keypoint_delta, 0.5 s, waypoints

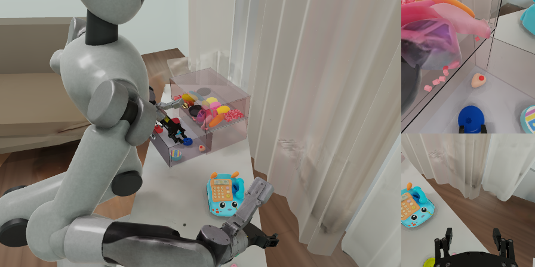R 160 647 431, 57 57 59, 73 -1 -69, 69. L -78 873 1071, 65 74 -19, -35 7 -93, 28. Camera 902, 1 62 79, 100 -1 0

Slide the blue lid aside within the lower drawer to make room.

L511506495516489503511488505
